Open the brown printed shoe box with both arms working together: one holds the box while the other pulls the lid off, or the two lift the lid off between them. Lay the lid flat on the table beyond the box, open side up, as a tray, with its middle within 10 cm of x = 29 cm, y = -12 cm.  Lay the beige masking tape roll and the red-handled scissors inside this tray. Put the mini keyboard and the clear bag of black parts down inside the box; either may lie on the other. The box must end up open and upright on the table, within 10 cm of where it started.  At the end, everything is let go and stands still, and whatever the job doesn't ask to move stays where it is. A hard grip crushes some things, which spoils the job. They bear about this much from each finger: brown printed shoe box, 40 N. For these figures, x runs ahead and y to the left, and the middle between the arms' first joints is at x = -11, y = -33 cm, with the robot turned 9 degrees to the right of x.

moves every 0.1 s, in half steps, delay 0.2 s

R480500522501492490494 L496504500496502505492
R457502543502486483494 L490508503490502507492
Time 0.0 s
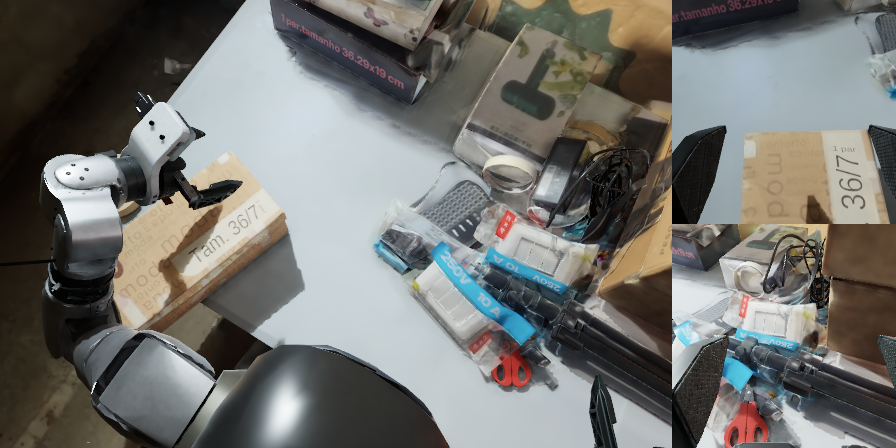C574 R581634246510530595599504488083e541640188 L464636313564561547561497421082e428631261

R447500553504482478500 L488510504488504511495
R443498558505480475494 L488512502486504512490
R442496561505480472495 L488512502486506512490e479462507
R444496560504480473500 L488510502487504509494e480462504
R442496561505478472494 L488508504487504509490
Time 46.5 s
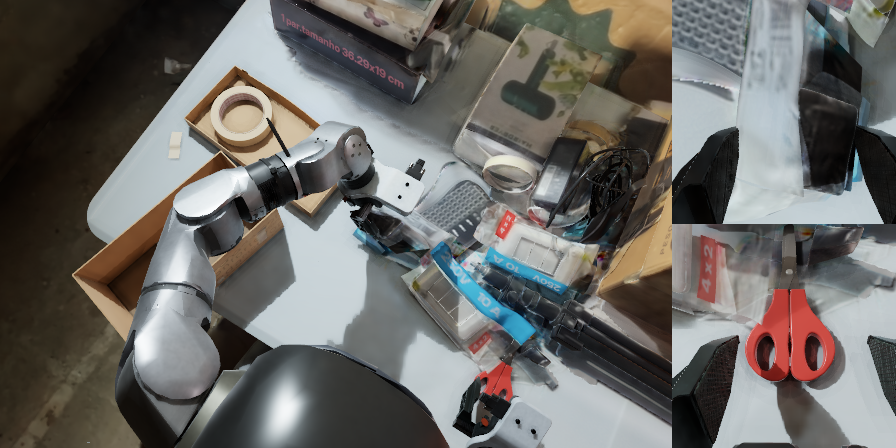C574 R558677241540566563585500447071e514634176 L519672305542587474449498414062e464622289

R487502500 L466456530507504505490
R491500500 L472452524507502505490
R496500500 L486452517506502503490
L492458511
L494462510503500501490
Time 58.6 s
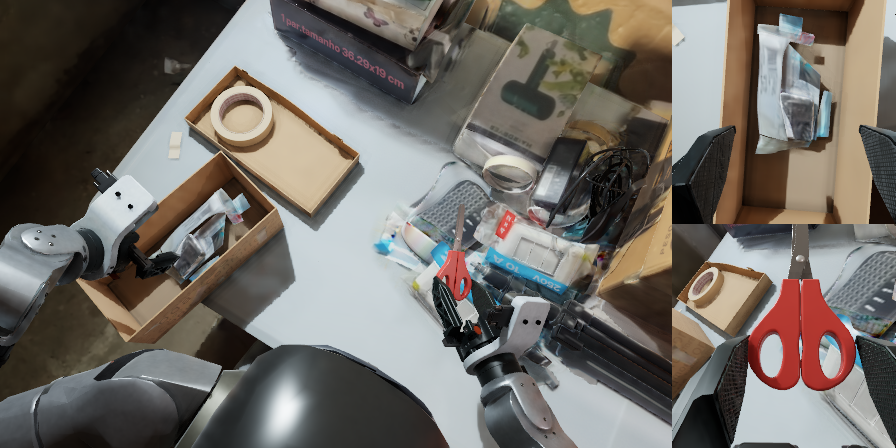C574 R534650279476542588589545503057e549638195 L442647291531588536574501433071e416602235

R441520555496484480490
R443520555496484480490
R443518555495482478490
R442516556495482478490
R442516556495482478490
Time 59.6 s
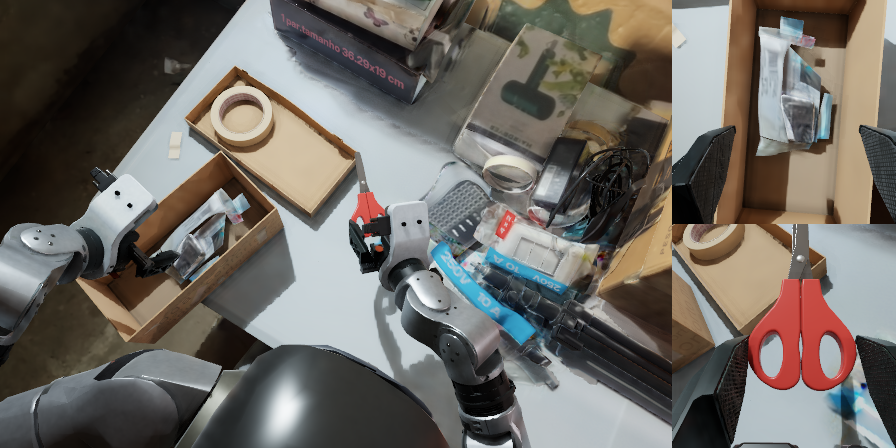C574 R507659302467556576594521525057e543640229 L442647291531588536575501434071e416601234

R443510563499484480490
R446510563499482478490
R446508563499482478490
R446506561500482479490
R458520552500488484490
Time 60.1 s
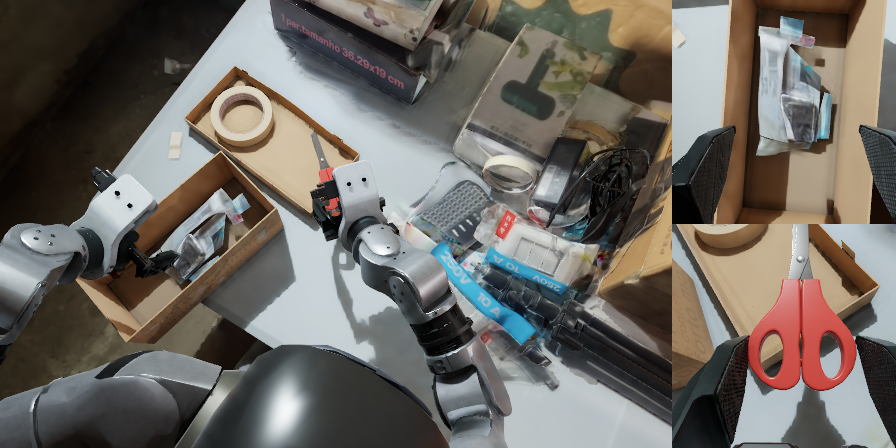C574 R495663313466564569592509537057e535633243 L442647291531588536575501433071e416600234

R471534543501492486490
R485546531503496489490
R496548522505496493490
R502532517506498494490
R501514515507496496490
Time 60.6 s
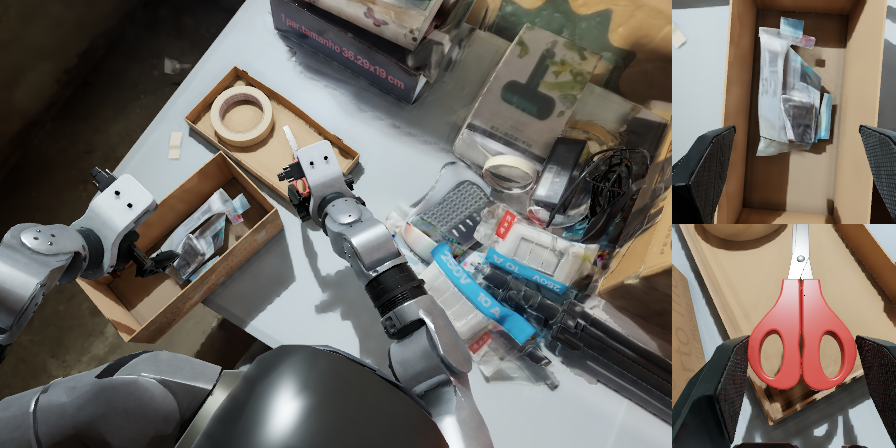C574 R488674319467568565591505541057e523626251 L442647291531588536575501433071e416600234

R500496513507496496490 Le500488500
R501492511506496494490 Le500488500
R502490508503498494514
R502490508503498494511
R501490506502498495509
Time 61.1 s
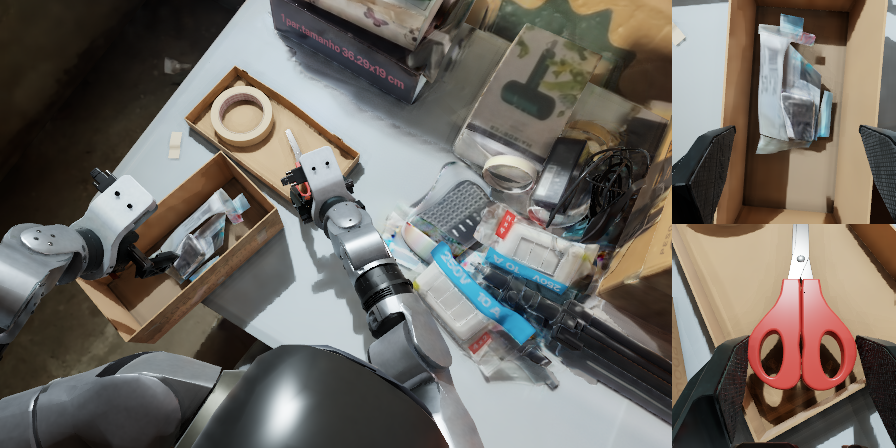C574 R488677320466566567591505542058e519624252 L442647291531588536575501433071e416598234

R504490507502498495500
R501490506
R498492505
R498466501 L525502516501498490485
R499440498 L551504532501498481485
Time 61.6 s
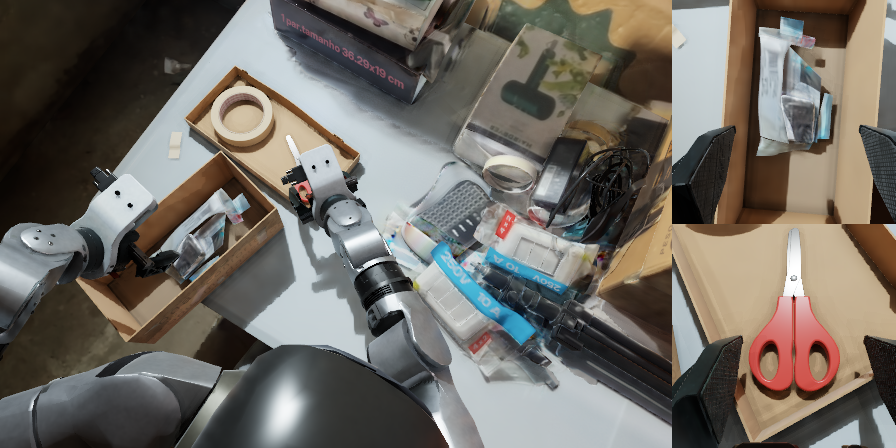C574 R489676321468567567591502542067e520624252 L442647291531588536575501433071e416599236

R492422493 L568506538500498475491
R503438485492496502488 L569508536497496474483
R528458480484496500488 L569508536496496472484
R542470482480498497493 L569508536498496471490
R553478481478496496482 L570508537499498473483
